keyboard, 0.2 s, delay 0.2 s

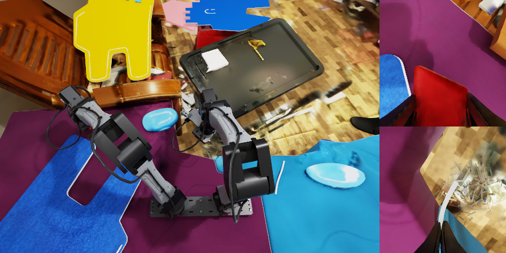R 38 758 372, -18 98 12, 66 4 75, 3. L -441 729 439, -43 83 35, 65 2 76, 47. Camera 838, -2 88 48, 100 2 0

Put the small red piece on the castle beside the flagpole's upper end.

R> a21 f1 s9 q2 x3 L> a19 f1 s23 q2 x44
